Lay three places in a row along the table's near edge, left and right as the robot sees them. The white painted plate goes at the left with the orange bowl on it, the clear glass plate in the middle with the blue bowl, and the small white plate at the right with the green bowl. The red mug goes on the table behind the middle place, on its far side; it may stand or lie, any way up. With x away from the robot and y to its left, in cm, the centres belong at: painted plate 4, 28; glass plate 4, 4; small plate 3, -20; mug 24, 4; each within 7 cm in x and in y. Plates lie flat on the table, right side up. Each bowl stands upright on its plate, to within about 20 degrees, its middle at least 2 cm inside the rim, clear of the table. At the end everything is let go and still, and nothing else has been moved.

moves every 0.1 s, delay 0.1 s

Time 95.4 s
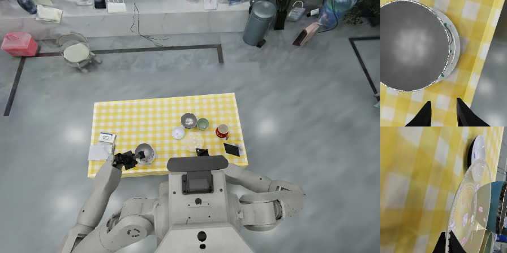C569 R518834334449553568480416550003e637772250 L419813310522596516532509406024e379754197

hold
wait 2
R494500496500498500498
R489500492500496500498
R475500482500492500498
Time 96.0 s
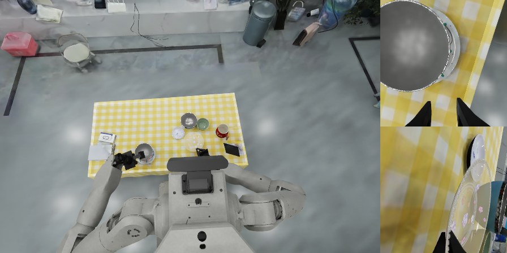C569 R517834334449553568478416549003e637772250 L419813310522596516532509406024e379754197

R464498476500488501498
R456498472499487501498
R452496472500487501498
R459501478500488502498
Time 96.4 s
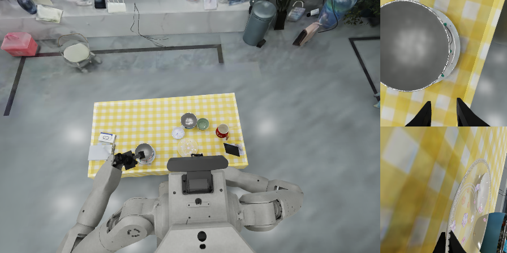C569 R506836323440555558469417546003e635773251 L419813310522596516532509406024e379754197

R468505485500490502498
R485512496501495500498
R495516501
R498513501
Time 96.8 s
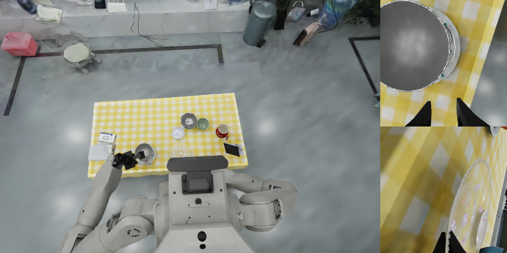C569 R497839317433554552466416542003e631777253 L419813310522596516532509406024e379754197

R497509499
R495503498500499501520
R495501497499499501520
R496501497499499501515
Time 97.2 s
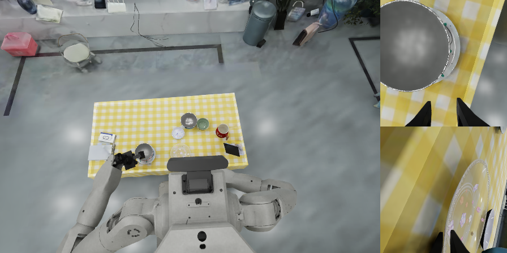C569 R497841318433553552466416541014e630778253 L419813310522596516532509406024e379754197

R498503496
R499503497
R499504497
R499503498
R499502498
R500502499
R500502499
hold
R504499494
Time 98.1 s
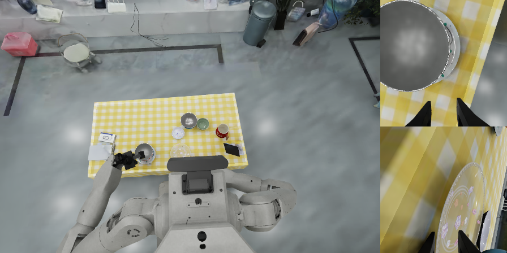C569 R496841317432552552466415541021e631777252 L419813310522596516532509406024e379754197

R509497488
R514485483499500499500
R517474479499499498500
R512471510498497497500
R504474542497496497500
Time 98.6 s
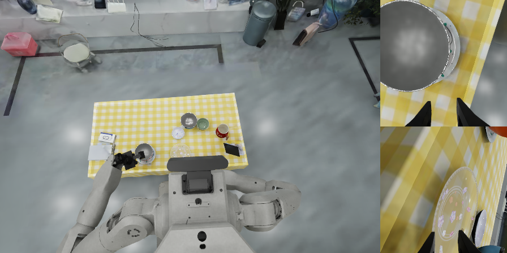C569 R500834310432557546463419545022e634774254 L419813310522596516532509406024e379754197

R500484569498496497500
R495485582501497498500
R493500568499497497500
R493507556499497498500
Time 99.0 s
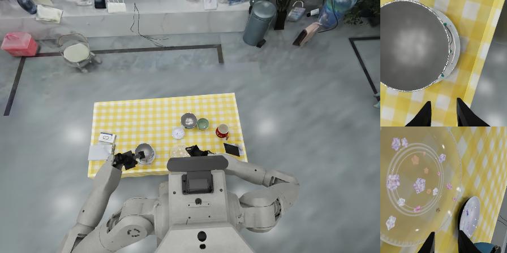C569 R499830339433562541456422545022e630774266 L419813310522596516532509406024e379754197

R494509543498497498500
R496509536499498498500
R497504527500499499500
R497502519
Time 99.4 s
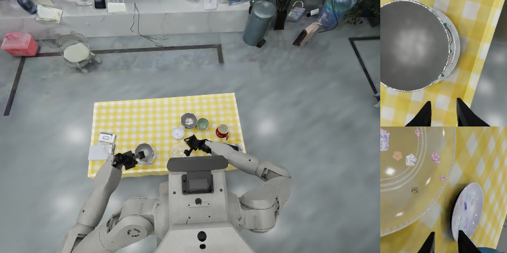C569 R497836352434565537452425546022e624776275 L419813310522596516532509406024e379754197

R499500510
R499498504
R500498501
R501498501
